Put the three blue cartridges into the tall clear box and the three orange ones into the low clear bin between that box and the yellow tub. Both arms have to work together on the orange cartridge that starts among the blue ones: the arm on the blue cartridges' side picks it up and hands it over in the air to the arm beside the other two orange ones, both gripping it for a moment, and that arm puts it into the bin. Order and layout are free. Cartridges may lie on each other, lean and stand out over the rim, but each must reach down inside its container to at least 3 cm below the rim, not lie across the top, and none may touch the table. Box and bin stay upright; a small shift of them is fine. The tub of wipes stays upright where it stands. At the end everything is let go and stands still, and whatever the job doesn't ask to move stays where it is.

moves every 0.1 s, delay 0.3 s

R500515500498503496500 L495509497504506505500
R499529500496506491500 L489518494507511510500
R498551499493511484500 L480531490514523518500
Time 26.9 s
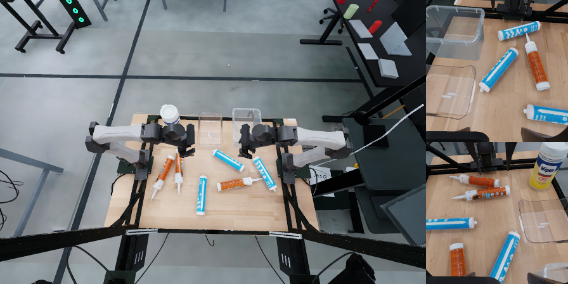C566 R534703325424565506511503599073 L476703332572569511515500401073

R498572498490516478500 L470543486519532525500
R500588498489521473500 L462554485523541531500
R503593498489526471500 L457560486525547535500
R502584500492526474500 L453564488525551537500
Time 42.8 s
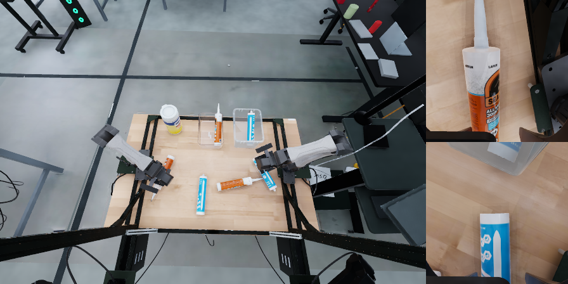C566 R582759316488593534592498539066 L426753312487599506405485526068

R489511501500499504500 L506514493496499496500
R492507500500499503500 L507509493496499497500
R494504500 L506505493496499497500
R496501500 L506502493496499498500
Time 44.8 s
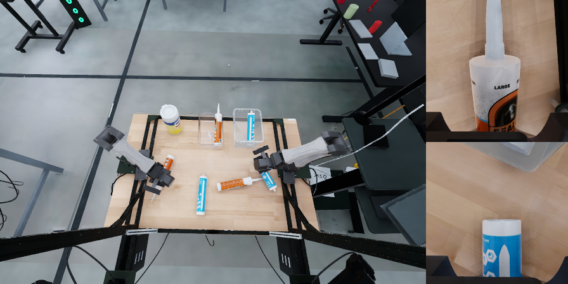C566 R579764317483593533592502540043 L428760310491600503404490526043

R494482498499501502490 L505484501500500498490
R489465498499501505490 L510468503499499497490
R487439501499500505490 L518449513501483494490
R485420504499501506490 L526437524503468492490
R486408514501502506490 L530438537506453492490
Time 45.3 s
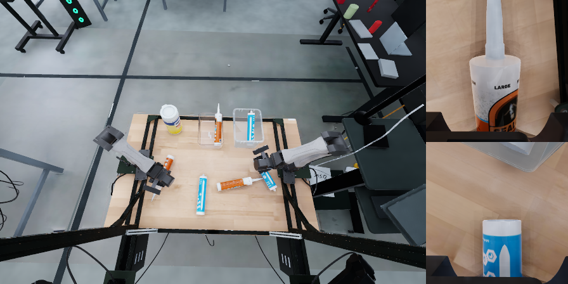C566 R579762317485593533592501540043 L427758310491600501404491526043

R493407523503502506490 L529444546509445495490
R495415537507504506490 L529451551509440496490
R493421546509504507490 L530456552509438496490
R485432559513506510490 L533461551508437494490
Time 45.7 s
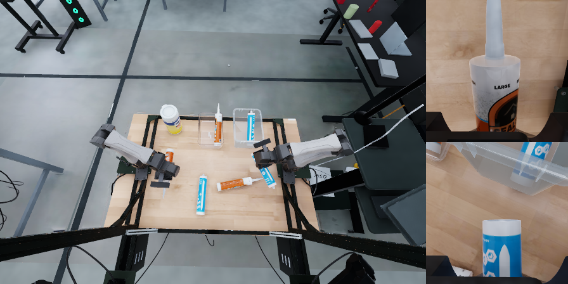C566 R569736320474590534592512537043 L440739318502600498401502484043

R476440568516506512490 L536463550507436492490
R471452578519507512490 L537469549506435491490
R466456584521507514490 L538473548505435490490
R463462589523508515490 L538478547504434489490
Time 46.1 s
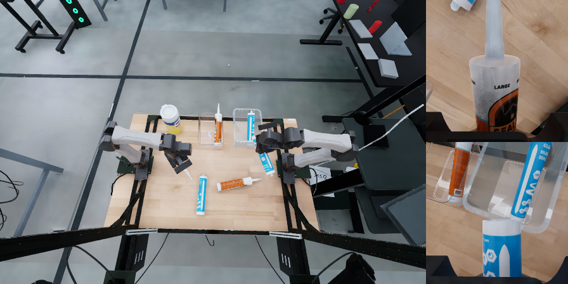C566 R564713341471583548595518527043 L455725337507599507439510422043

R461464593525509515490 L539482546504434489490
R462469590526509514490 L541486546503433488490
R463471587526510513490 L541489546503433487490
R467471571524509512490 L541493545502432486490
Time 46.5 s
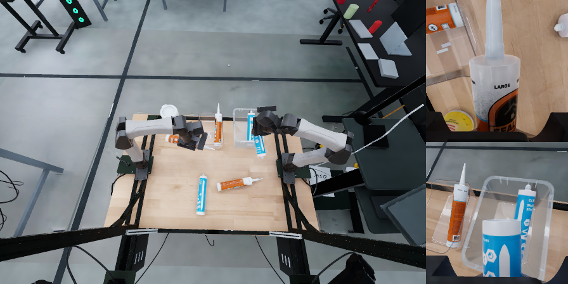C566 R557710368474573564597518519043 L468719354512598515502515401043

R472470558523508512490 L541495545502432486490
R478467539518505511490 L541499543502432485490
R484466527515504511490 L541503542502432484490
R489469517511503510490 L537507537502435484490
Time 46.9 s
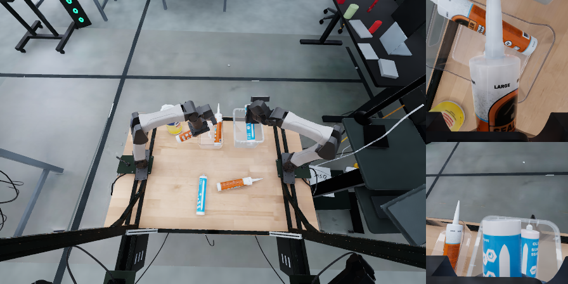C566 R552713385478563574598517514043 L479717367512597523557512419043

R491471513509502509490 L534508534503439485490
R492473511508502508490 L527507527503451488490
R492474510507502508490 L521505522504461490490
R493475509506501507490 L512501516504475493490
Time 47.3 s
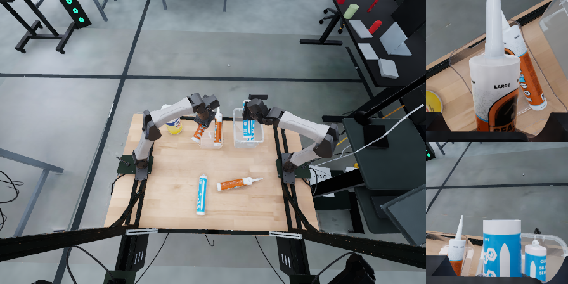C566 R549710390478557579597518514043 L490721378508595530597500475043

R494479506505501506490 L507497513504485496490
R497485504504501505490 L505496512504492497490
R499493500 L504496511504495498490
R501497498 L503497511504496498490
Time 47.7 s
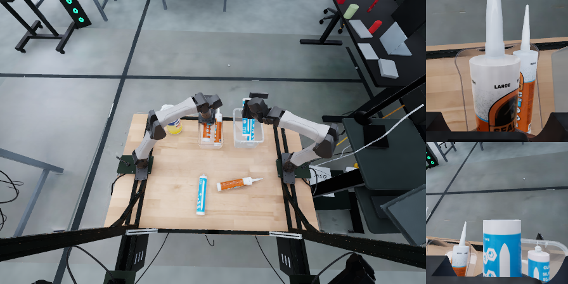C566 R547705392476552582596523513043 L493722380505595532600495499043

R502498497 L503497511504497499490
R502499497 L503497510503498499490
R501500498 L503498507
R501502498 L500500503
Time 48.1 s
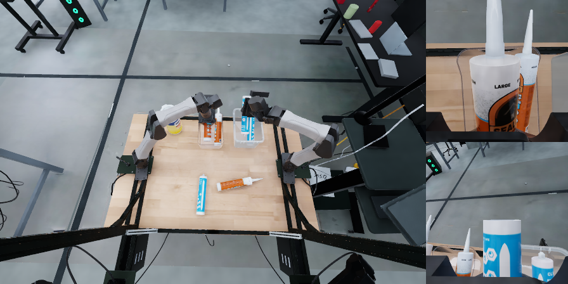C566 R547704393476550583596524513043 L493722381504594533600495501043

R501504499
R501504499
R501504499
R501504499
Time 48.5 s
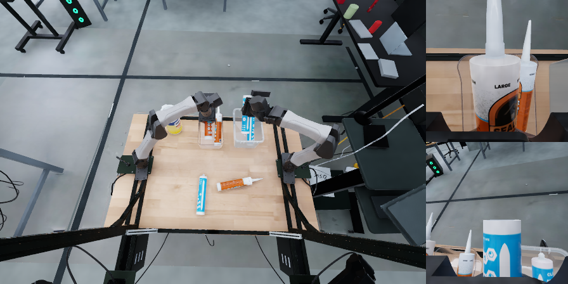C566 R547703393476550583596525514043 L494721383505593536600494503043

R501504499
R501504499
R501504499
R501504499
R501504499
R500503499
R500502499
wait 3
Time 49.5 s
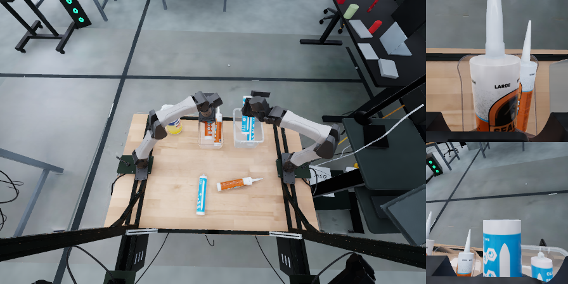C566 R547704393476550583596524513043 L494721383505593536600494503043

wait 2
R501515499499500499490 L501504500501500498490
R502529499 L502509500
R501554499499499498490 L502524500501500497490
R498567500 L506527502503501494490
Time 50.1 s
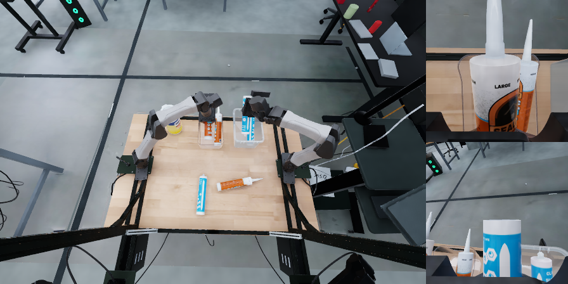C566 R547704392476550583596524513043 L494723383504594535600495503043

R493561503502498503490 L510525503504501491490
R488553506503498505490 L515519506505501490490
R485537508504498506490 L519508508506501488490
R484525508504498507490 L519501508506501489490
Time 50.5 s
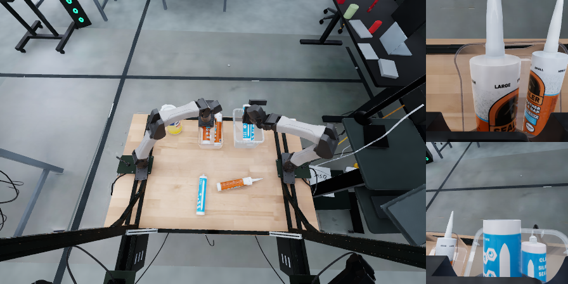C566 R552727389480556581598517512043 L490740381497595532600502503043

R486516507504498506490 L515497506505501491490
R488514505503498504490 L513496505504501492490
R492515502501498502516 L508499503502501495516
R497516500499498499516 L505504502501500497516
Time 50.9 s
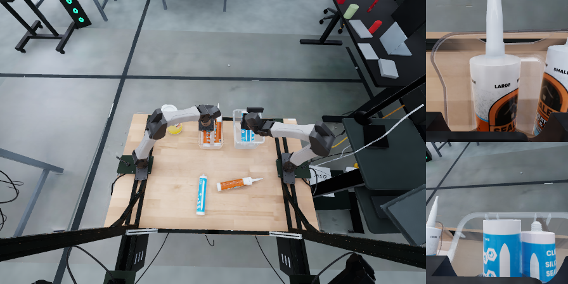C566 R551739390479554581597519512043 L492748382501594534600498503043

R497513499499498499513 L504503501501500498513
R501515497498498497500 L501502498
R500497490498498498500 L499501498
R498478484499498500500 L498500498
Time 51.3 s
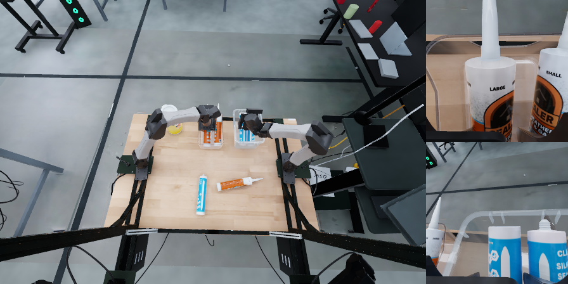C566 R549739391476551583596523513060 L494748383505593535600494502060

R497463464497491496500 L498499499
R496453447494484491500 L499499498500500500500
R496463427489473482500 L501487495
R500482413485465472500 L503475492500500498500
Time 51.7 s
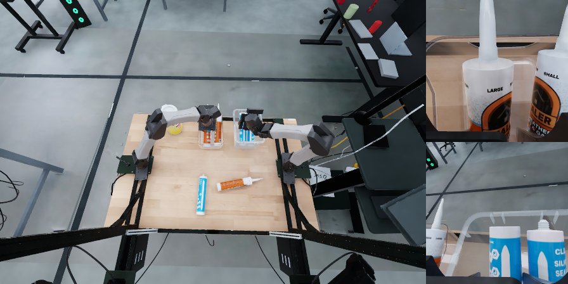C566 R547730386472550582595525517058 L494748383505593536600494502058

R502513403482457462500 L504465484498504497500
R503532399481452455500 L507458474496507496500
R504540399483450453509 L512453457493514493500
R503541401484449454509 L517451445490519491500
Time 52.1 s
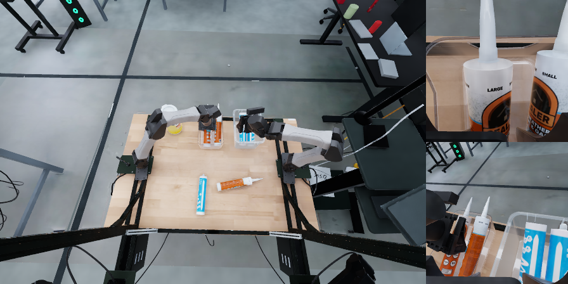C566 R540715365455556569588519542058 L494746383505593536600494502058

R503541403485449455513 L519455436487524489500
R503539407486449457506 L520459432485526489500
R502542411488450458505 L519465431484529489507
R503545414488451459500 L520467430484530488507
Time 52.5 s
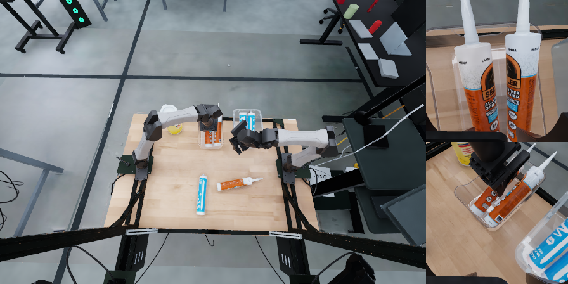C566 R535723333453580536560500580069 L500734371518594528598485488058

R505548423490455462500 L520473429483532489513
R506550431491459465500 L520478429482533490508
R510543450493468471500 L521475431483533489505
R512537465495475477500 L519477433483533489500
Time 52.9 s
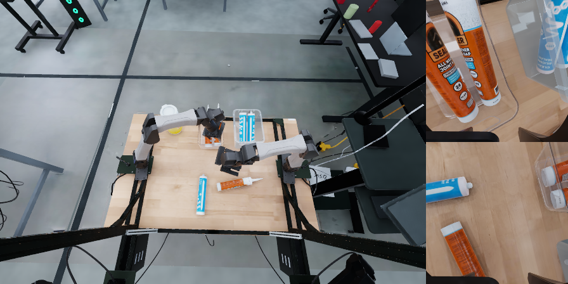C566 R529736302475597506510496599074 L508727351535593505587469463071

R515523483496485484500 L514485439484530492500
R514513493498491488500 L509490445486527494500
R512507499499494491500 L505493457488521497500
R510507499499495492500 L502494466491517498500
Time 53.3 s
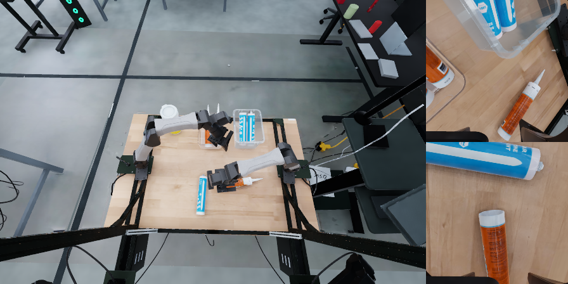C566 R529745291490600499489500599074 L516717335547587484569452446074

R511509500499496492500 L499498477493511500500
R511509500499497492500 L496503485495507502500
R509508500500497493500 L495507489496504504500
R506506500500498495500 L495508491497503504500
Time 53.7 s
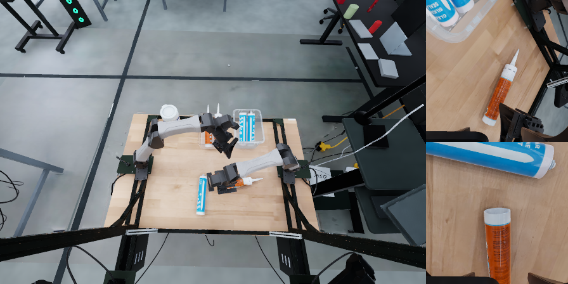C566 R531745290493600497486502599074 L520713326550581469555443439074

R503502499 L495508492497503505500
L495508492497503505500
L496508493498502504500
R498499500 L497506495499502503500
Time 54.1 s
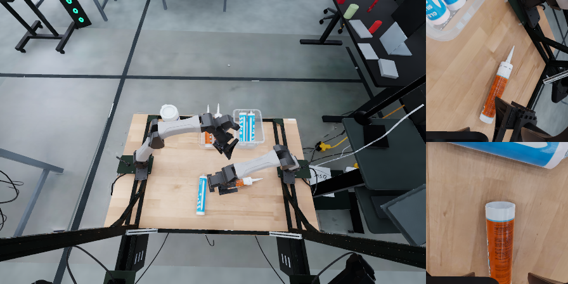C566 R533747290499600497484502599074 L520713325550581468554442439074

L498502497
hold
hold
L502499501
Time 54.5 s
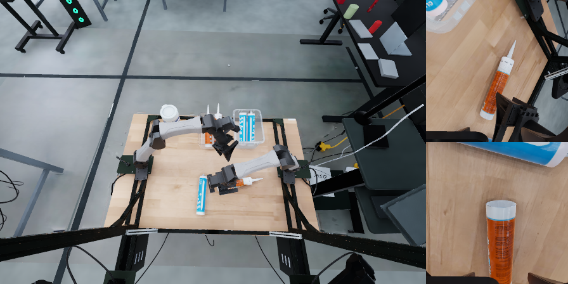C566 R533747290499600497484503599074 L518715323545582465555443439074

L502498501
L502498501
L501499501
hold
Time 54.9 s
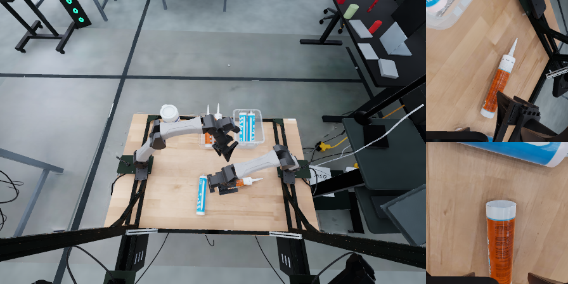C566 R533747290499600497484503599074 L518715323545582465555443438074

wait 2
R501514500
R503528499500500499500
R503538500
R501542501
R498538500500500500500
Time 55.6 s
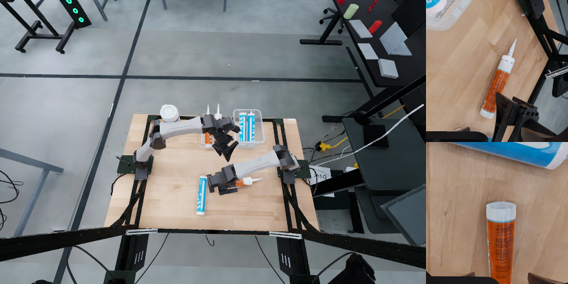C566 R533751290498600497484503599074 L519715323545582465555443438074

R499533500
R500524499
R500519499
R502516500
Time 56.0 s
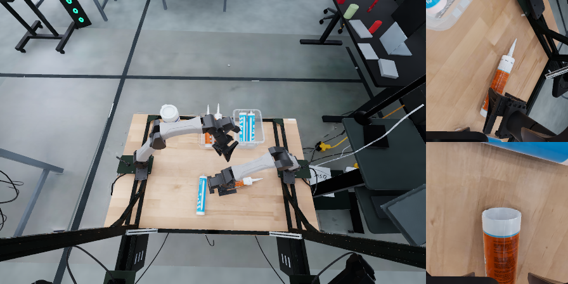C566 R533759290498600497484503599074 L519715323545582465555443438074

R505514501
R508512502501500497500
R508511502501500497500
R509511502501500497500
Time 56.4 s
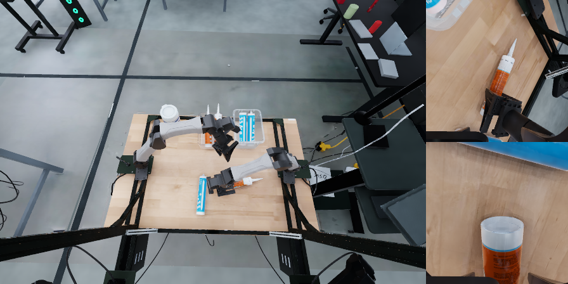C566 R531761290495600496483503599074 L519715323545582465555443438074

R508509502501500497500
R507507502501500497500
R504505501
R503503501
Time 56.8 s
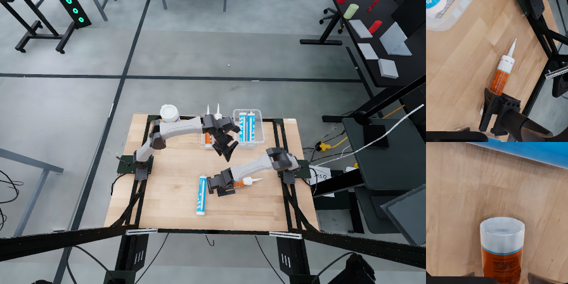C566 R532763290496600496484503599074 L519715323546582465555443438074

R502502500
hold
hold
hold
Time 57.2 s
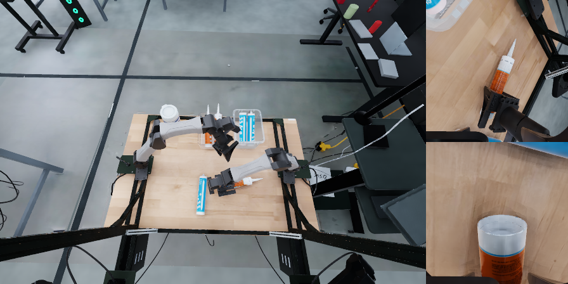C566 R533764290498600497484503599074 L519715323546582465555443438074

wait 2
R501499498500500500460
R502498497499500500460
R503498497499500500472
R503498498499500500490
R502498499499500500490
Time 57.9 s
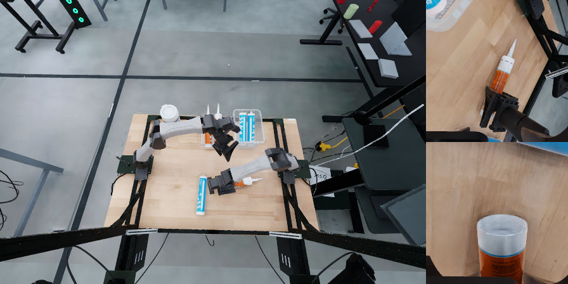C566 R533764290498600497483503599044 L519715323546582465555443438074

R502498499499500500491
R499480499499499502490
R495461499498499504490
R490444505504492506490
R484428510509485509490
R475426522519473511490
R472432534528464510490
R474439542533463507490
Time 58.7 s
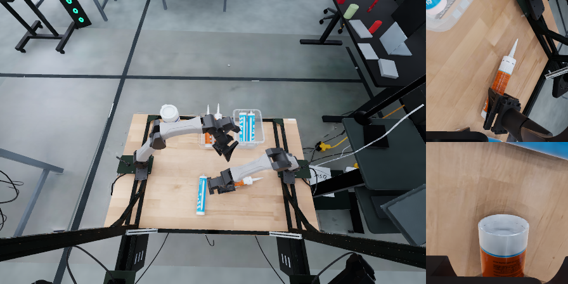C566 R529756291495600500476499597043 L519715323546582465555443438074

R476445546535464504490
R480454543531471502490
R483461538527477500490
R488470527519485500490
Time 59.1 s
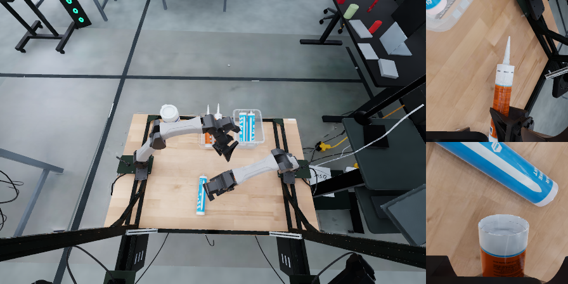C566 R521744298484597518450476583043 L519715323546582465555443438074

R492475518513491501490
R496480513509494501490
R497481511507496501490
R497482509506497502490
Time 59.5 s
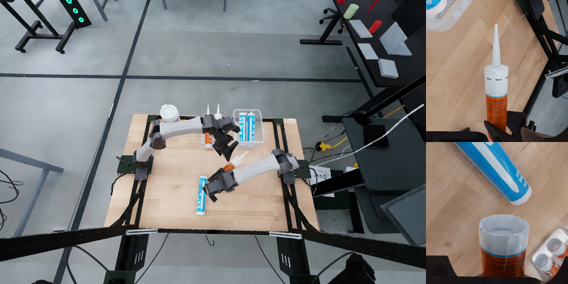C566 R518739305481593531436464568043 L519715323546582465555443438074

R497482509506498502490
R497484508505499502490
R497486505503499502490
R499491503
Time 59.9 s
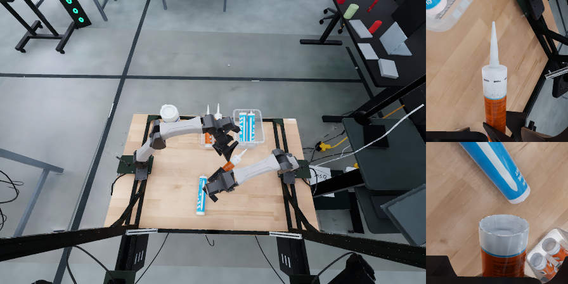C566 R518738307481592533434463565043 L519715323546582465555443438074

R501495502
R501497501
R500497500
R500497500
